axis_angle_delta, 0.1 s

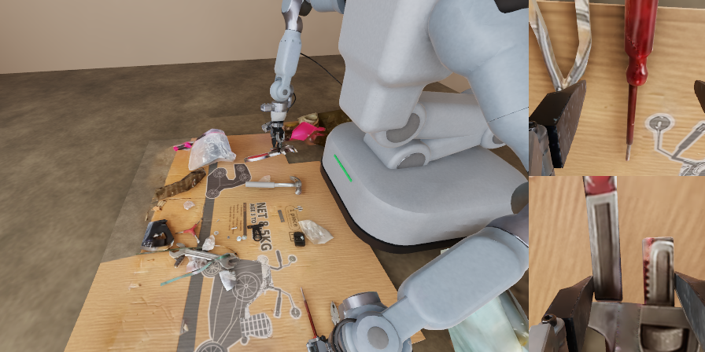R 205 -383 62, 7 20 -98, 23 -96 -18, 53. L 280 498 85, 2 -22 -98, 100 2 1, 68. Camera 457 643 796, -14 -74 -66, -98 18 0

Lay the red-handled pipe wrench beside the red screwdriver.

right position: 0.9 4.9 2.4; rotation: 0.00 -0.32 0.95 8.0; gripper: 3.8
left position: -0.1 -5.5 3.2; rotation: -0.78 -0.55 -0.28 2.1; gripper: 7.4
